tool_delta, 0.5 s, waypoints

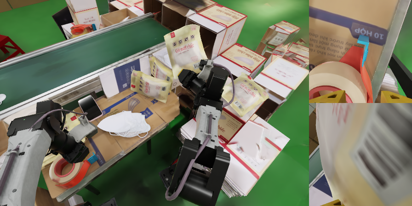R 125 486 516, -45 19 88, 70 68 21, 17. L -261 587 220, 11 98 14, 81 -1 -58, 26. Camera 726, 1 80 60, 100 -1 0

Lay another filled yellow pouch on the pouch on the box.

R542537459480528541497 L500500500500499499501
